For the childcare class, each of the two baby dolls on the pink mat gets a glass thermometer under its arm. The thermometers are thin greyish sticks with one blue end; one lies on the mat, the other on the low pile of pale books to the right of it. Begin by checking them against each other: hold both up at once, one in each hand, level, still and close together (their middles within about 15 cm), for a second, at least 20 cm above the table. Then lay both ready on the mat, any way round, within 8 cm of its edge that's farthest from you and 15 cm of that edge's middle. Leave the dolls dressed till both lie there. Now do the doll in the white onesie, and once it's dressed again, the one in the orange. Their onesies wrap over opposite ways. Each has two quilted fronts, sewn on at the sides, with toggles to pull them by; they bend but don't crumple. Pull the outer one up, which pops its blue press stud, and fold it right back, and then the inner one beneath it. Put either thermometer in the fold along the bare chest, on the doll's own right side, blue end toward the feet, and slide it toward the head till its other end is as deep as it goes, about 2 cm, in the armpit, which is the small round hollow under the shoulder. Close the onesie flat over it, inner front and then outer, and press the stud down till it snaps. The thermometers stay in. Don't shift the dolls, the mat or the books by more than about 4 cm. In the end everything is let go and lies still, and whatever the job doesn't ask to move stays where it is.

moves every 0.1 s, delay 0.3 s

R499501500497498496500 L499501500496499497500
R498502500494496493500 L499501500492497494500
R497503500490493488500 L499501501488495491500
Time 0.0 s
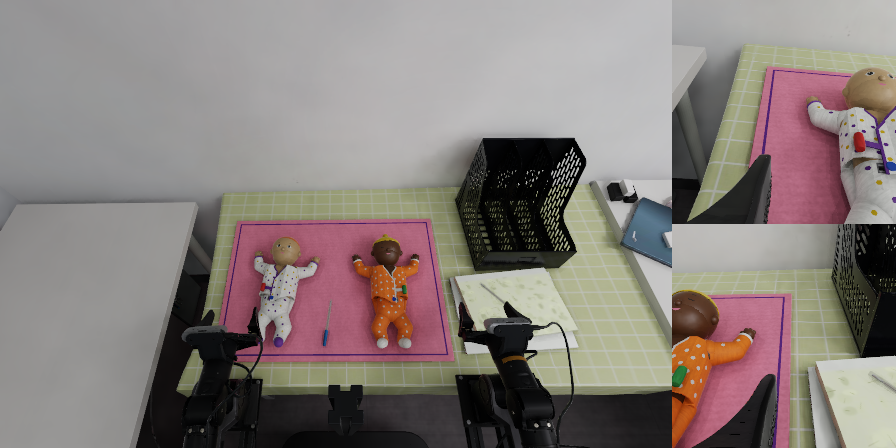C558 R586697315496535594600502504100 L438698313499534594600494504100

R497503500488491485500 L500500502486495490500
R499502500488492485500 L502500502488497491500
R502502501488493485500 L505501502490499492500
R506503501488496486493 L510502501490502493494
R510503502488497486493 L515502502489505493494
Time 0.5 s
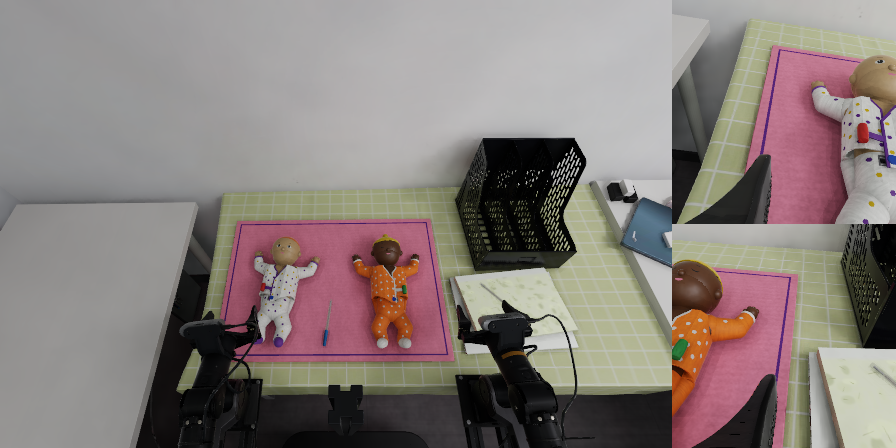C558 R585698315493544589599492511100 L438698313497545589599488509100

R510503502489498488494 L516501502490505493495
R510502502491498490500 L514501501491504494500
R510502502491498491495 L518502501490505494494
R511502502491498491500 L522503501487507494494
R515503502487499489492 L529504501483509493490
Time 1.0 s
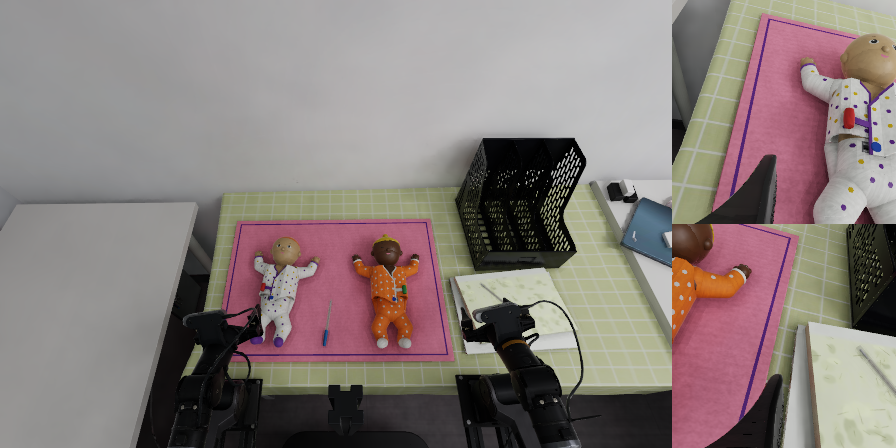C558 R588699315498558581596478518092 L441699313504556583598482508093

R513502502490497493494 L522503501487506495492
R514504502488496494500 L525504500486506496500
R516506503484494493492 L530507499483507497491
R518507504481491493492 L536509498480508499492
R521508504480491494487 L539512496479508501487
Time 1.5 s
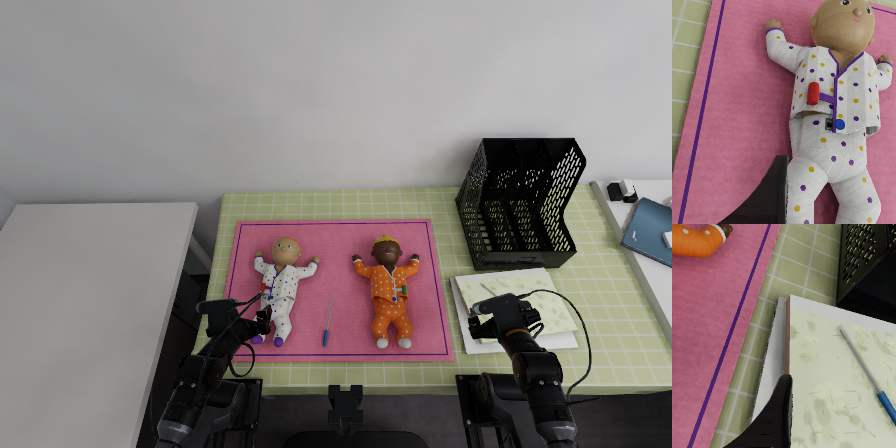C558 R593701316507569572592468522083 L450701314516569571597475501081

R524510503479491495491 L540514494479508504490
R516507502485493497500 L527511495485505503495
R516508501486493500489 L526512493487504505489
R520511499485492501489 L530515489486506507489
R519510499486492501495 L528513490487504506494
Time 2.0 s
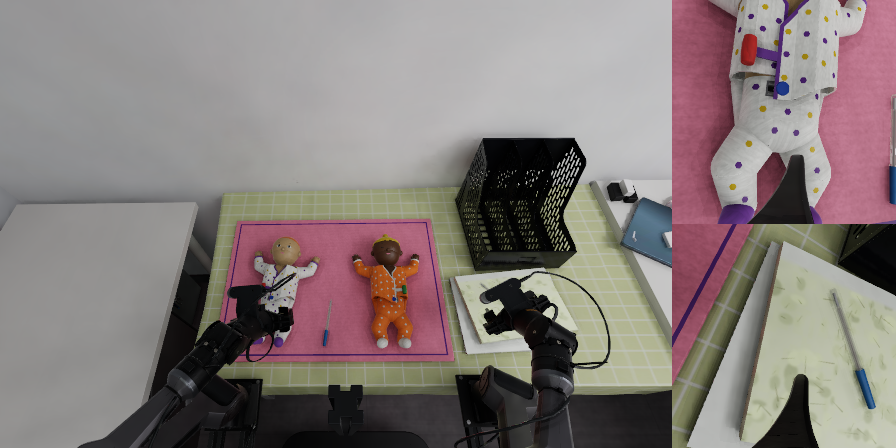C558 R601703317508584553586467539068 L465705313524584548597475496064

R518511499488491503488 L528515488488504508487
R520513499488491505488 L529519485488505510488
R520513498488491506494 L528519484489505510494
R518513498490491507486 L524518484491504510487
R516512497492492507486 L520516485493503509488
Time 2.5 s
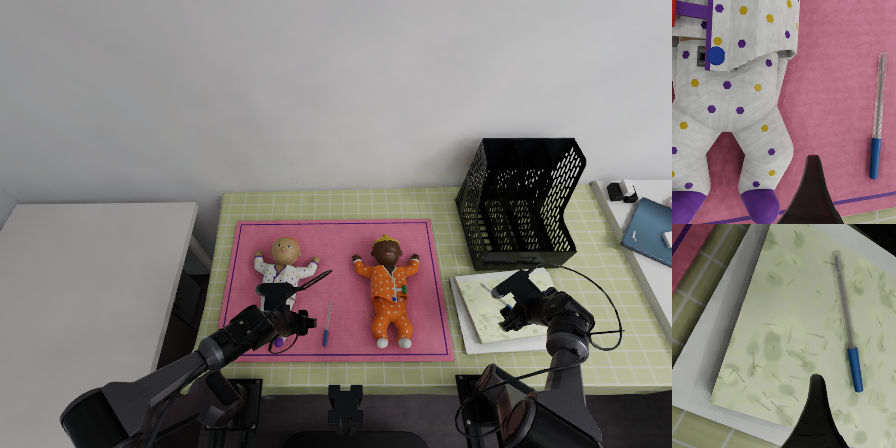C558 R609707317503593537582476552049 L476710309520593530598482492045

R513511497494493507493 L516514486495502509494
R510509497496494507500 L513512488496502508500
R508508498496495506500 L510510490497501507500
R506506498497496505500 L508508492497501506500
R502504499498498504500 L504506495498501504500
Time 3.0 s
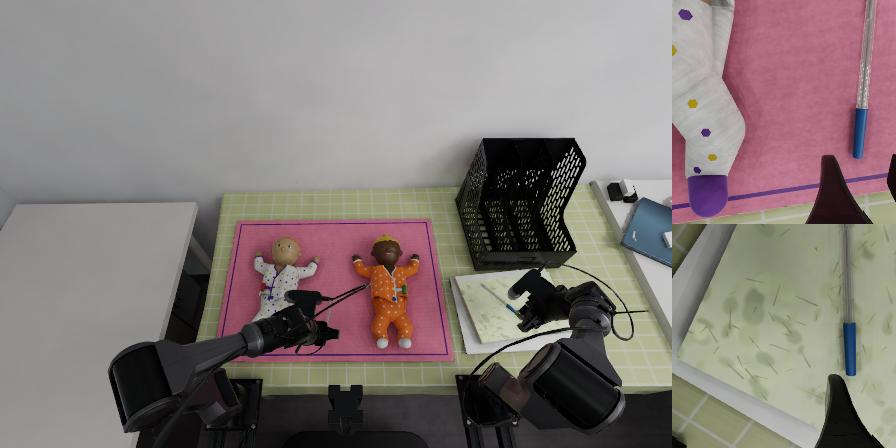C558 R618713316494597525577489563033 L486717303510598519599492488031

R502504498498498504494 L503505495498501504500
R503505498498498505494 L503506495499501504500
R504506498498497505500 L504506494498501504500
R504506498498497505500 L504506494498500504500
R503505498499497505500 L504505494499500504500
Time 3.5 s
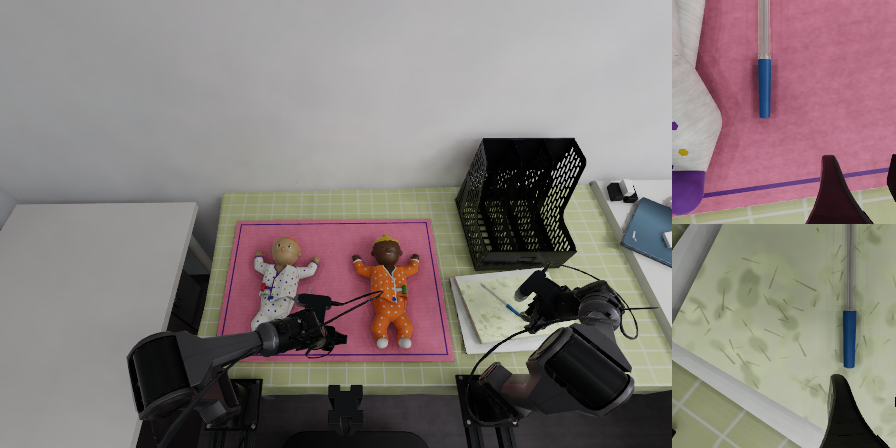C558 R620715316489597522574494567029 L489720301506599516599496486031

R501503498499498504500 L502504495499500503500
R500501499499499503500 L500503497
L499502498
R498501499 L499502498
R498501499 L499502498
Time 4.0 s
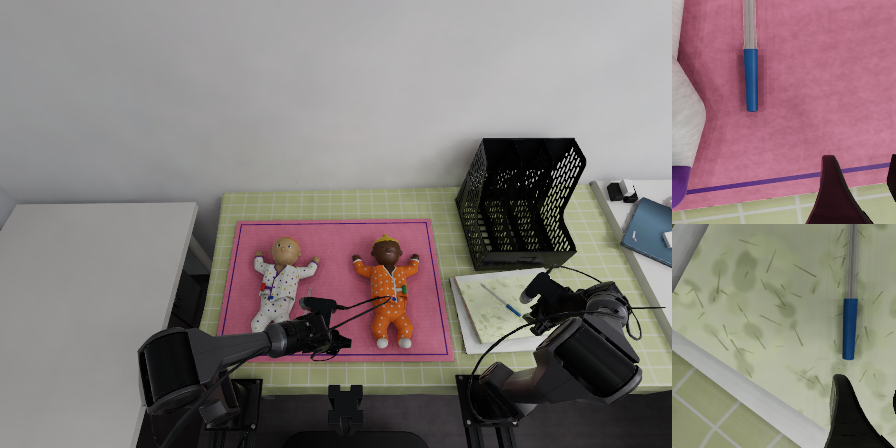C558 R622717315485597520572497569028 L491721299504599515599499485031

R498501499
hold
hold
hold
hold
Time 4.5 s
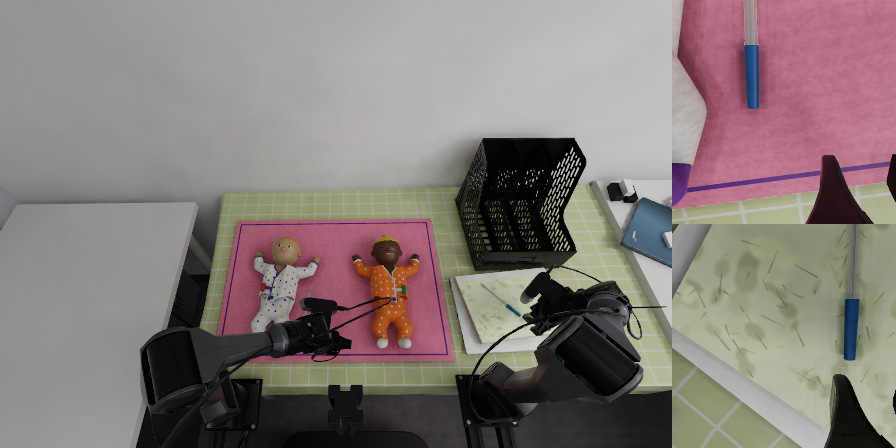C558 R622717315484597519572498569028 L491722299502599514599500485031

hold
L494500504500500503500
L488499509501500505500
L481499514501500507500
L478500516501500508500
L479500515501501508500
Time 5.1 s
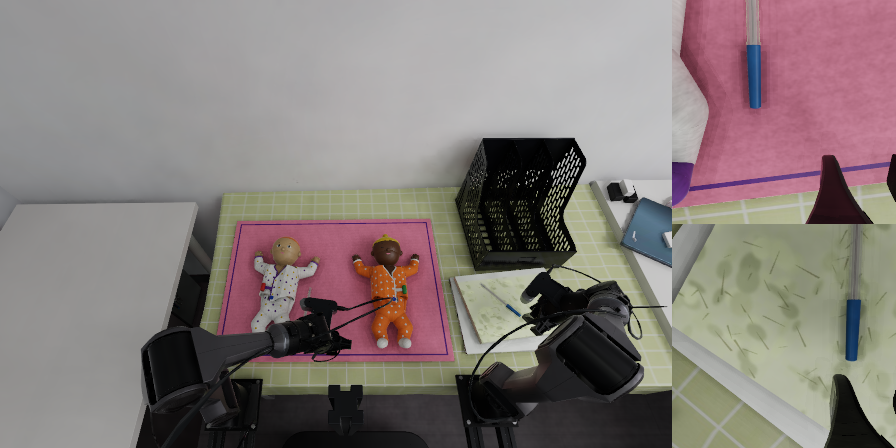C558 R622717315483597519572499569028 L490721299500599514599502485031

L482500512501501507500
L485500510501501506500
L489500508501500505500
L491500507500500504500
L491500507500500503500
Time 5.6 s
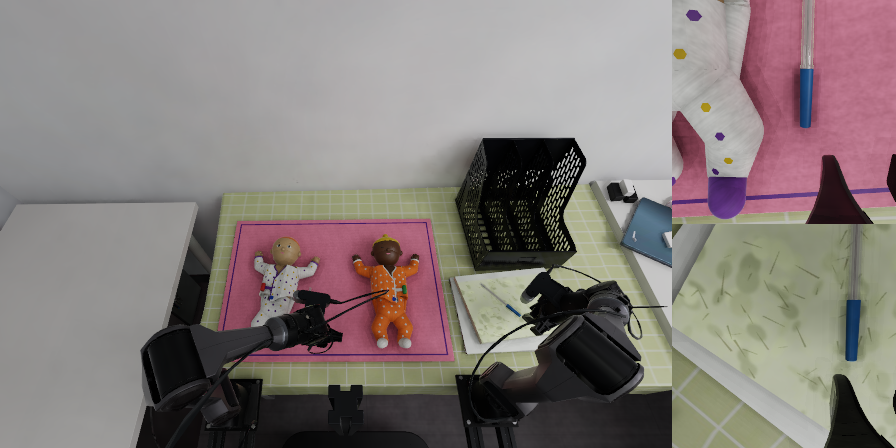C558 R622717315483597519572499569028 L483721304491598516598512485031

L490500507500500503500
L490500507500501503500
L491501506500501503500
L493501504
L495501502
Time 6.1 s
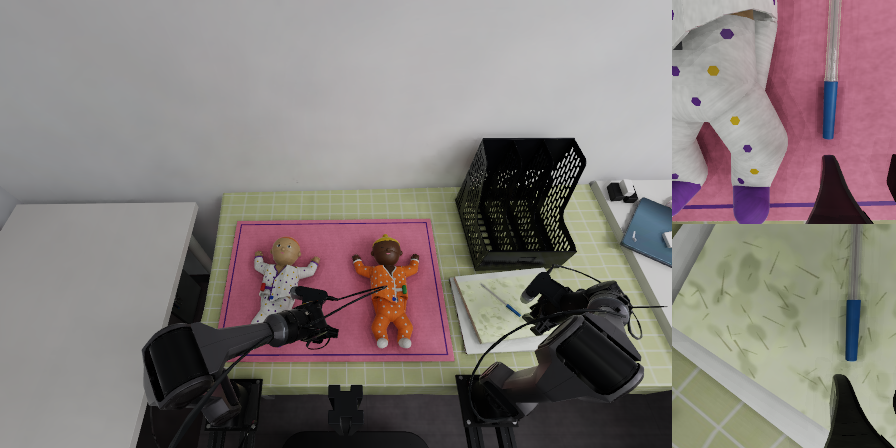C558 R622717315483597519572499569028 L479721306486598516598516485031

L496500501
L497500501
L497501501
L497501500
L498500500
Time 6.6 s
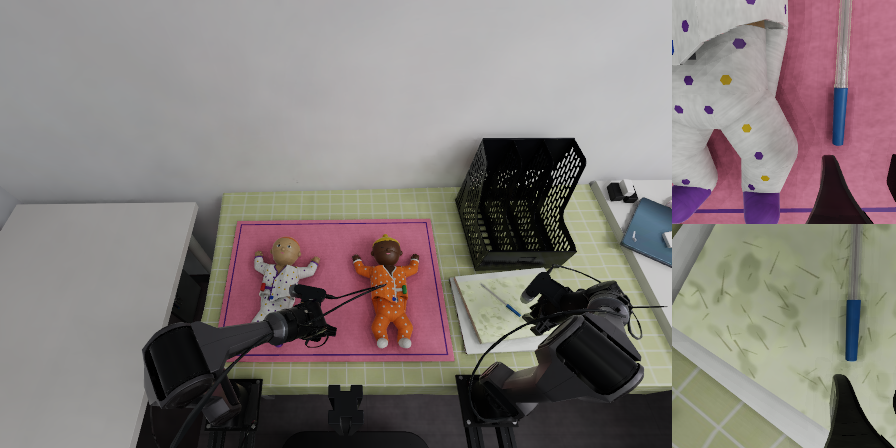C558 R622717315483597519572499569028 L478721307485597517597518485031

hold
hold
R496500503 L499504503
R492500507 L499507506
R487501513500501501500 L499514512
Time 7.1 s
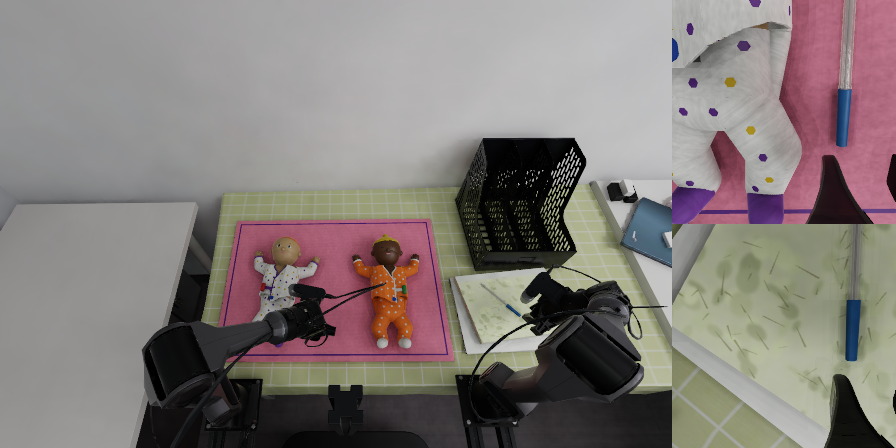C558 R622717315483597519572499569028 L478721308484597517597518485031

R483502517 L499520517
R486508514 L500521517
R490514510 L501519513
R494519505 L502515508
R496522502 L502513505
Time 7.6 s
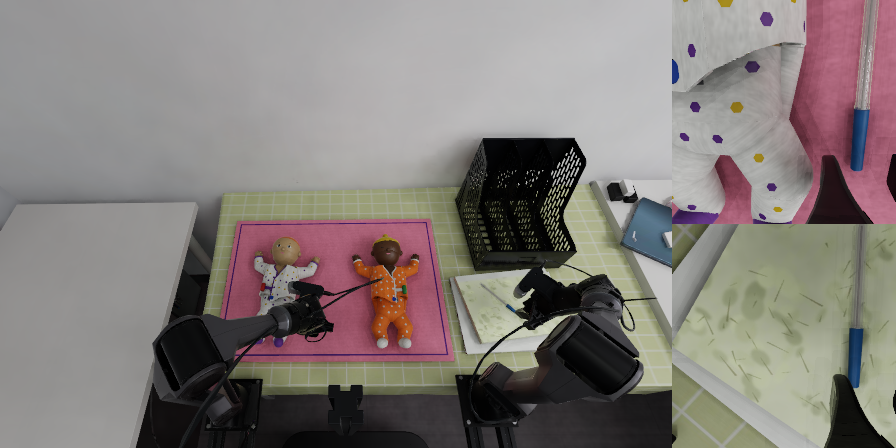C558 R618717319482596519572500570028 L476726311482597515597520485031

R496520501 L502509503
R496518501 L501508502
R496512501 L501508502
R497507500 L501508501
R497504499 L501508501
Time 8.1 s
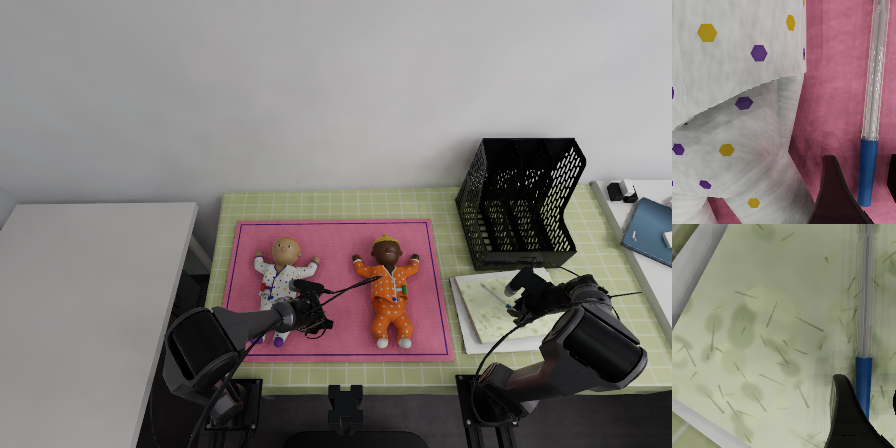C558 R616723321482596519573500568028 L476729314483597516597520484030

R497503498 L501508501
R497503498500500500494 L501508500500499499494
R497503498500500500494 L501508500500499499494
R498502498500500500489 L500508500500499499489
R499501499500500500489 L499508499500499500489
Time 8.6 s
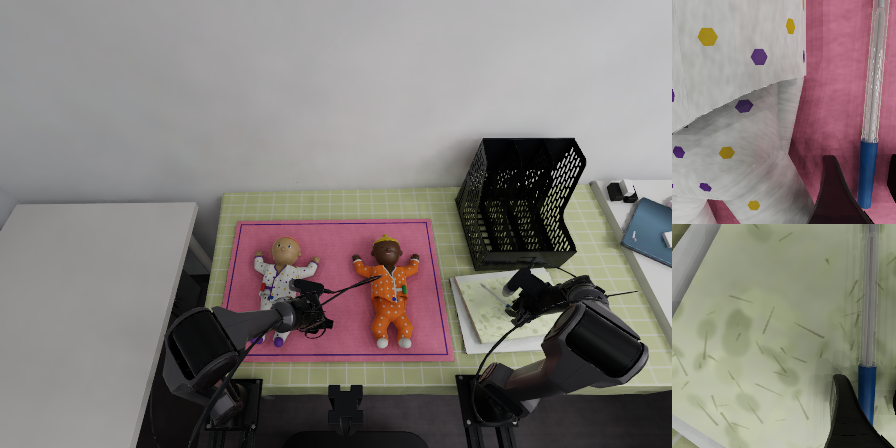C558 R616725322482596520573500568027 L476729314483597517597520484029

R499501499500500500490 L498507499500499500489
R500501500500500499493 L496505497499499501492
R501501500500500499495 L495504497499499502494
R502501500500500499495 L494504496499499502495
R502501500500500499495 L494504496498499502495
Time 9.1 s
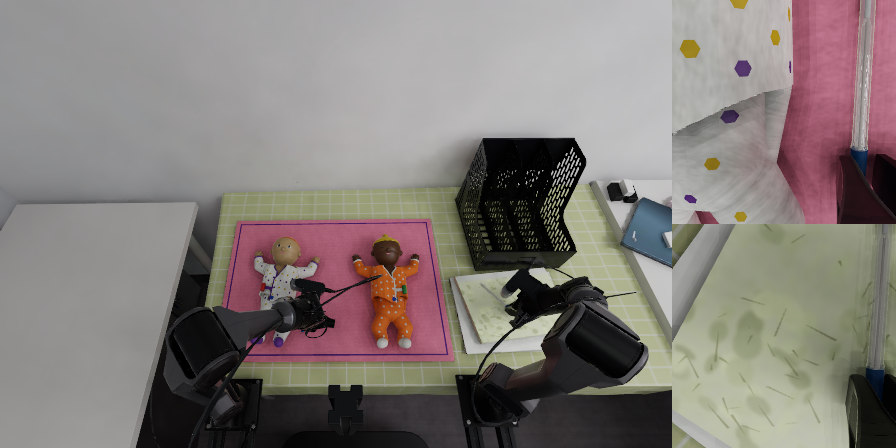C558 R615725321481596519573501568009 L477730315486597518597517485010

R502501500500500499495 L494504496498499502495
R502501500500500499504 L494504496498500502495
L494504496498500502504
R502494500 L494498496
R502486500500501500500 L494492496
R496477501500503501500 L497478499498499498500
R491469503500505502500 L501463502498498495500
R479469506500506504500 L511454509499497490500
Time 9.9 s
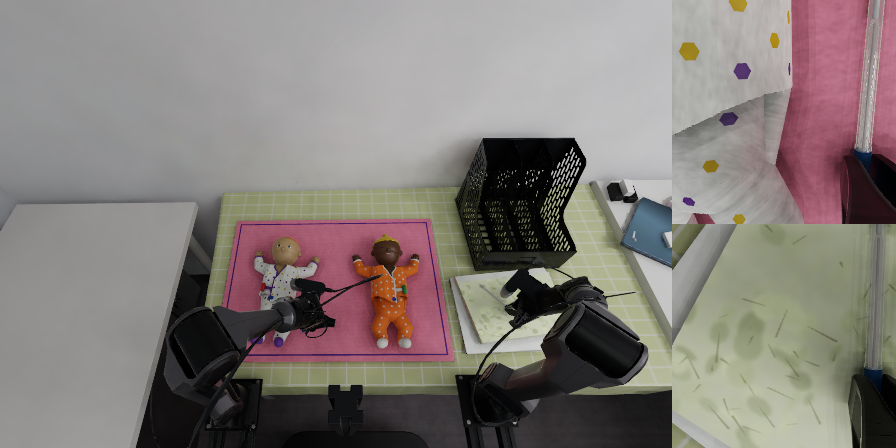C558 R615725321481596519573501568008 L477730315486597518597517485007

R470472507499508505500 L519452516500497487500
R466475507499508505500 L521454517501498486500
R464475507499509505500 L521457516500498486500
R462476507498509505500 L520458514500498485500
R461476507498510506500 L520458514500498485500
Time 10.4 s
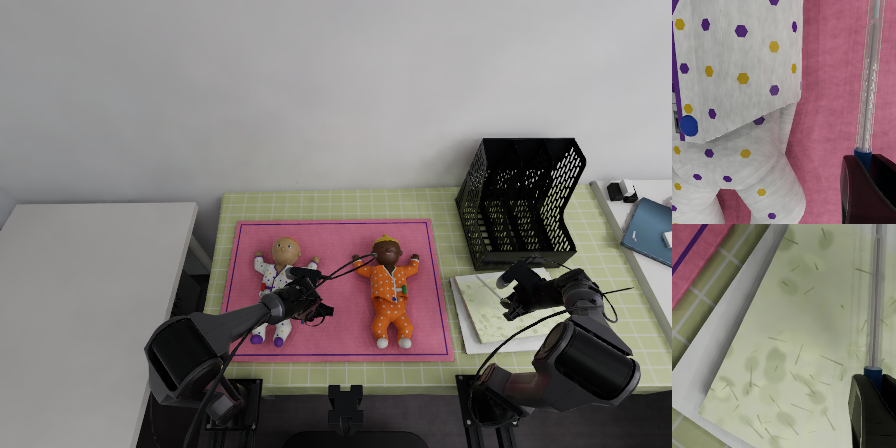C558 R608717323480596521578503562008 L478719319492598516599510488007

R472481505498507505500 L516466509501499488500
R473479506499507504500 L516464510501499487500
R469477508499508504500 L518459512500499485500
R464474509499510505500 L521453516500498483500
R476480506499507504500 L517462510501500487500
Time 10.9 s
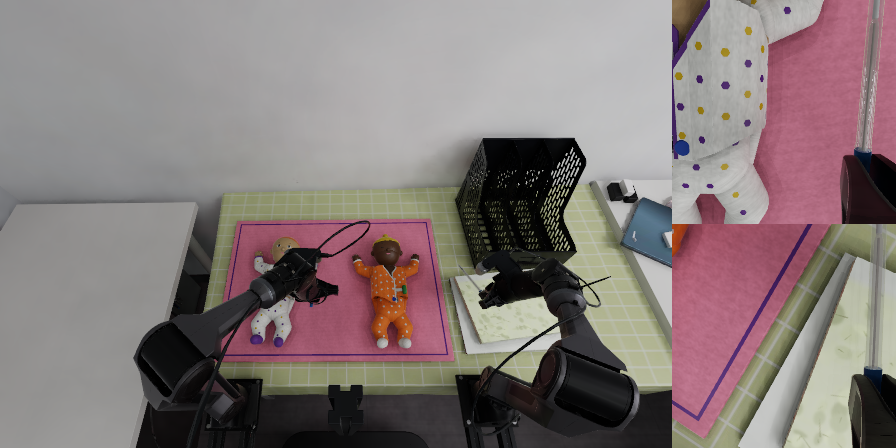C558 R593710326476595521584510553008 L484708325506599515600495492007

R476480505499507504500 L517464508501500488500
R471478506499507504500 L517463509501500487500
R464474508499509505500 L519457513501499485500
R475479506499507503500 L515466508500500489500
R475479506499507504500 L515468507500500490500
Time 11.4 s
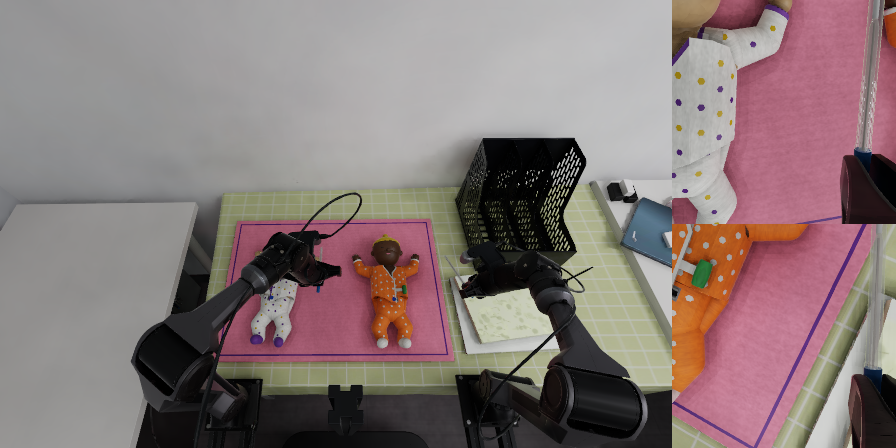C558 R580705328472594522589516543008 L489697331520597514598480496007

R472477507499507504500 L516467507500500489500
R465474508499509505500 L518462510500500488500
R475479506499507503500 L515468507500501490500
R475481506498507503500 L512474503500502492500
R471480508498508504500 L510479501500502493500
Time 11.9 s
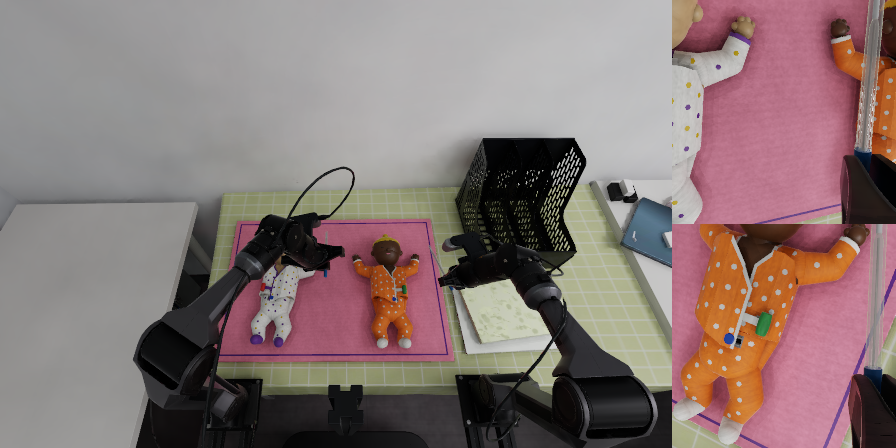C558 R566698331468592523591523534008 L494687337532594514595467500007

R465477509498509505500 L510478501501501493500
R474481507499508504500 L509480500502501494500
R474481508499508503500 L507483498502502496500
R471479510499508503500 L506485497501502496500
R465476512498509504500 L505486496501502497500
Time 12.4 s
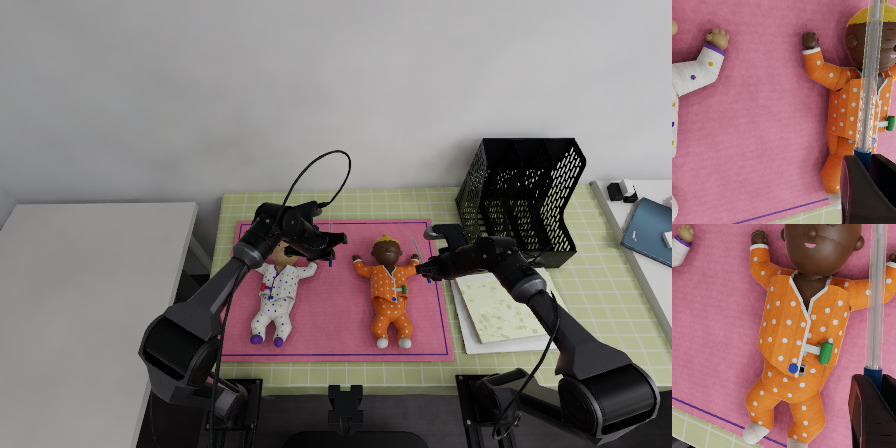C558 R553691333464591523593530523008 L497682340539591514592461502007

R475481510499507504500 L505487496502502497500
R478483508499506503500 L505487496502502497500
R479484506499505502500 L505488497502502497500
R479483507499506502500 L503490497502502498500
R483485506499505502500 L502492498
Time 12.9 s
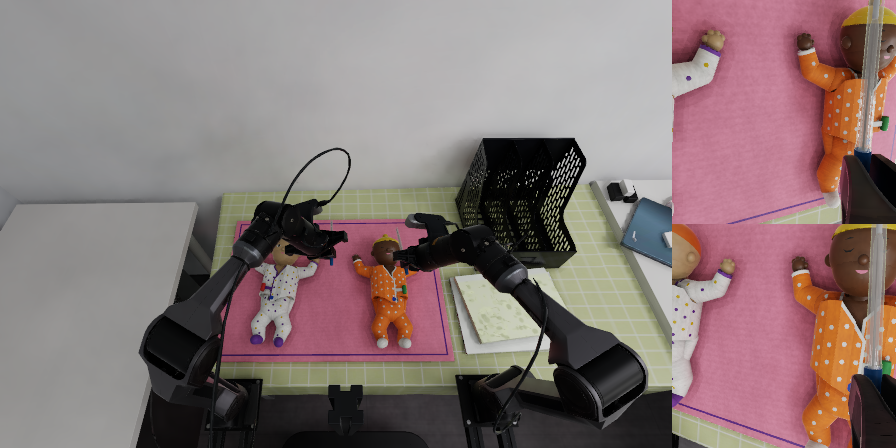C558 R540685336462589525592536512008 L497681340540591513592460502007

R487487505499504502500 L501496499
R490488504499503501500
R495490503
R496491502
R496491502500502500500
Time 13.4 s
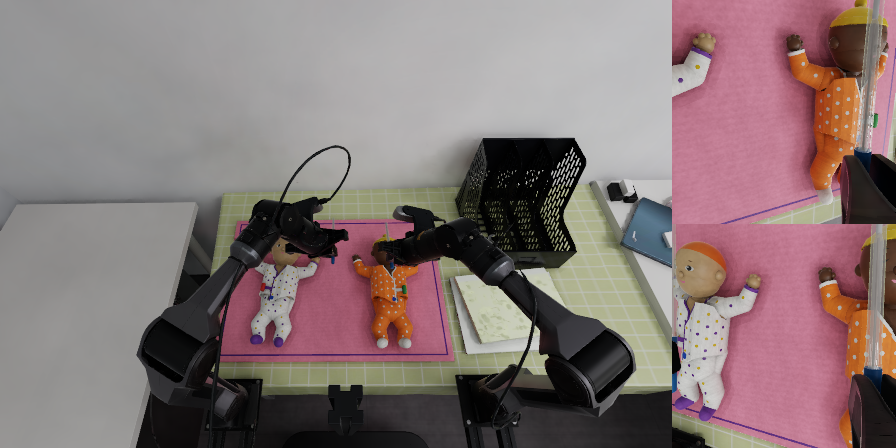C558 R531682337460588525591540505008 L498678340542590514591458500007

R495491503
R495490504500502500500
R495490504
R498492502
R500493502
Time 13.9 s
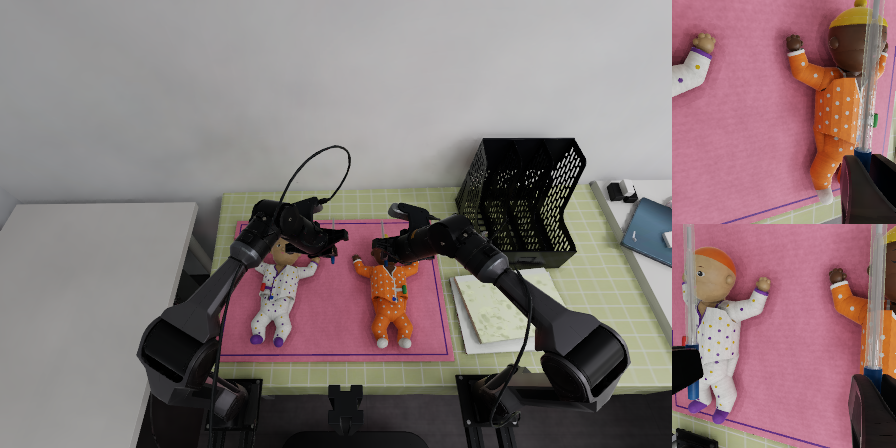C558 R528680338459588525591542503008 L498678340542590514591458500007

R502494501
R502494502
R502494501
R503494501
R502495501
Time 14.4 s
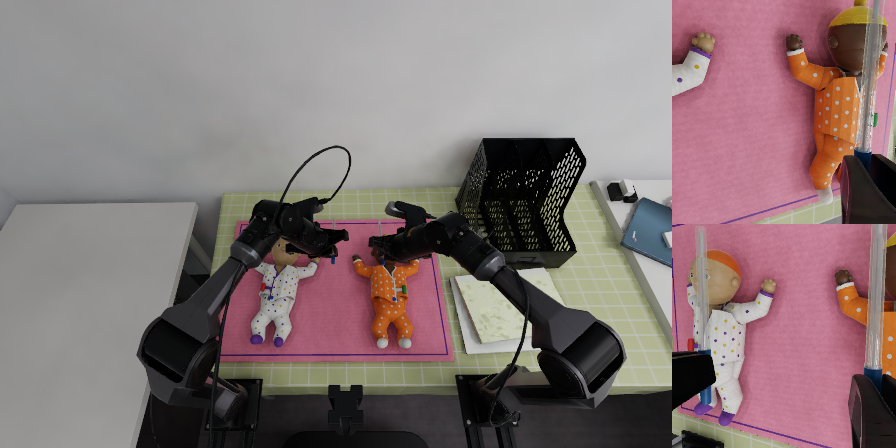C558 R527680338459588525591542502008 L498678340542590514591458499007

R502496501
R501497501
hold
hold
hold
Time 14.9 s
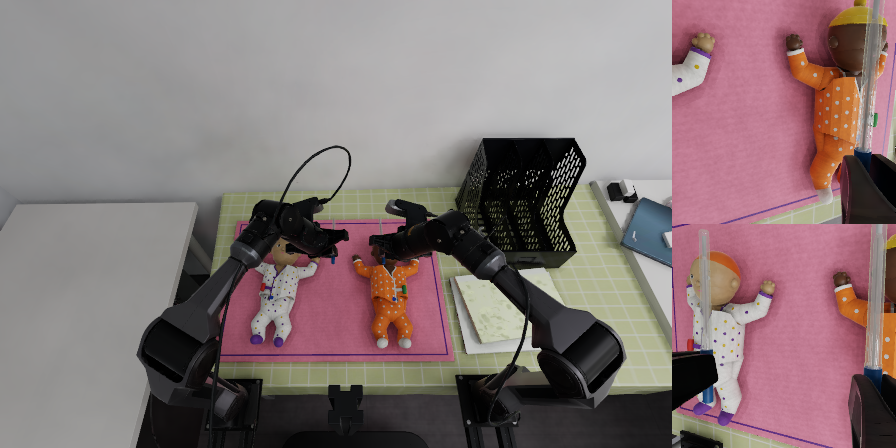C558 R527678339460588526591541502008 L498678340542590514591458499007

hold
hold
hold
hold
hold
hold
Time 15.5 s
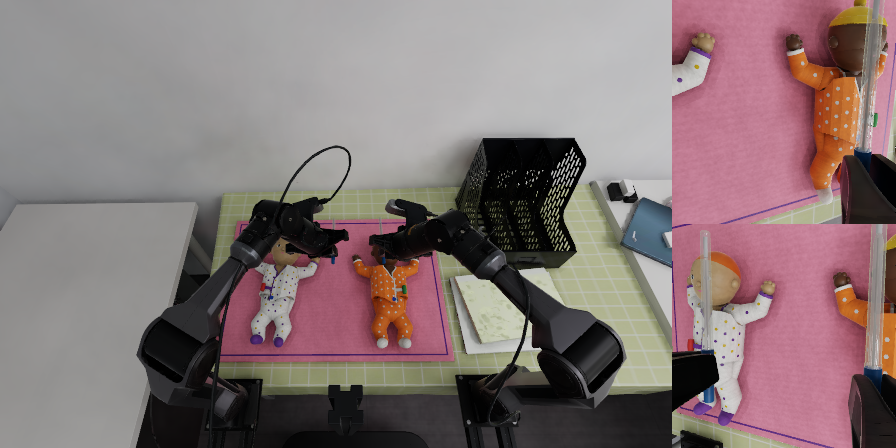C558 R527678339460588526591541502008 L498678340542590514591458499007

hold
hold
hold
hold
hold
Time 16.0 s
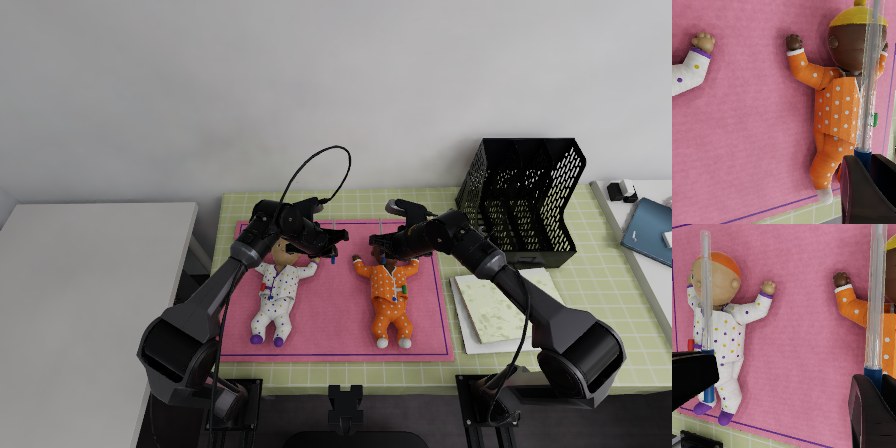C558 R527678339460588526591541502008 L498678340542590514591458499007

hold
L498505504500502501500
L497509507501504502500
L493520516503508505500
L491530525504510508500
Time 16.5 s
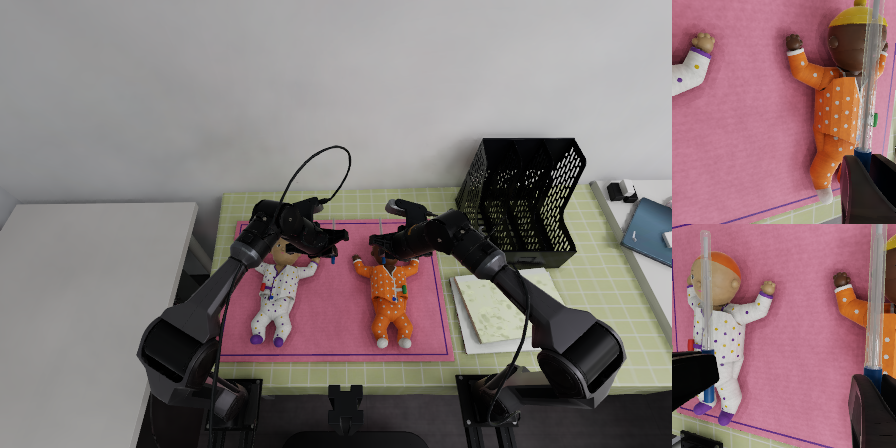C558 R527678339460588526591541502008 L498678340542590514591458499007

L490530525504509508500
L489531527504510508500
L488532529504511508500
L489526524503509507500
L488528525504511508500
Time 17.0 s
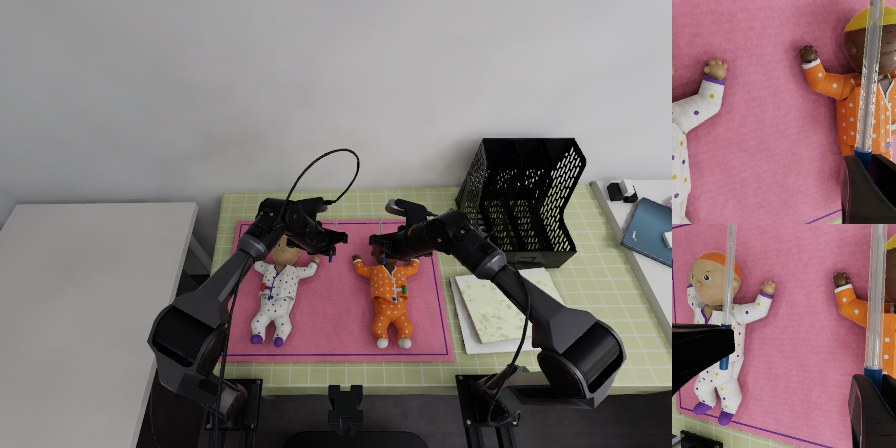C558 R527678339460588526591541502008 L497685345537592513592464486007

L488530527504513509500
L490525523503510508500
L488528524503511508500
L487530526504512509500
L488527524503511508500
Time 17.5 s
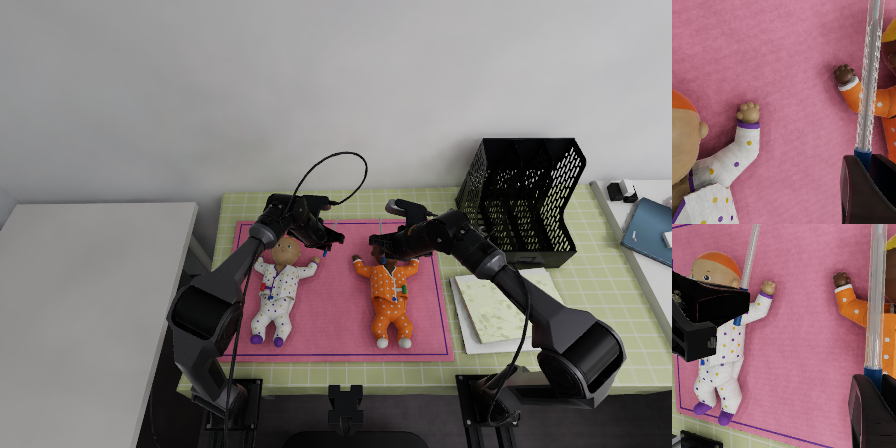C558 R527678339460588526591541502008 L493696354530595512591475468007

L487530525503512509500
L486532527504514510500
L488524521503511508500
L488526522502510507500
L487529525502510507500
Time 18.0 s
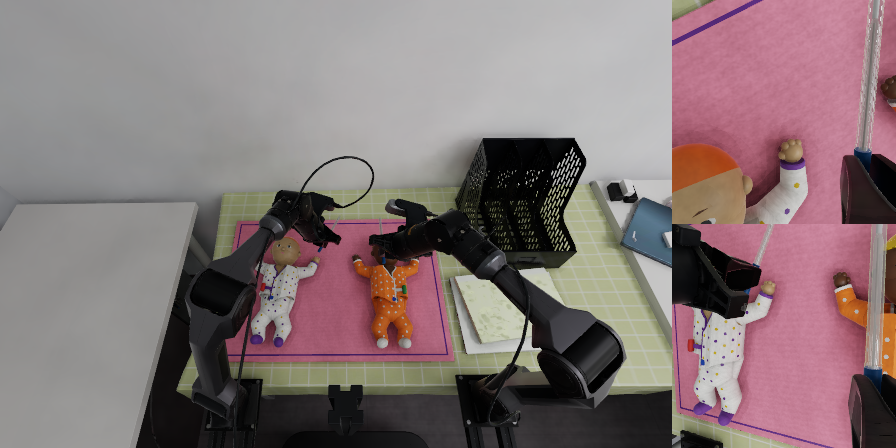C558 R527678339460588526591541502008 L490706363522597511586486451007

L487529524502509507500
L486532525501511508500
L486533526501513509500
L487531521501510507500
L488529512500506505500
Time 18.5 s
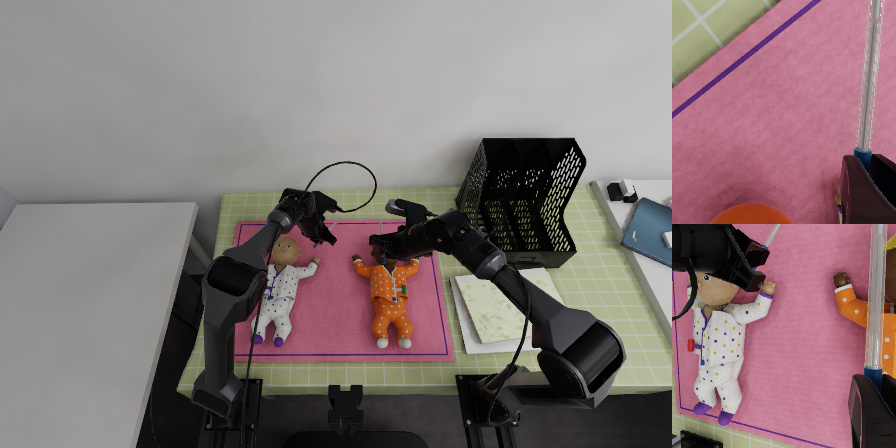C558 R527678339460588526591541502008 L487717371515598511578495437007

L491525507500502503500
L494522505
L494516502
L494512500
L493509499
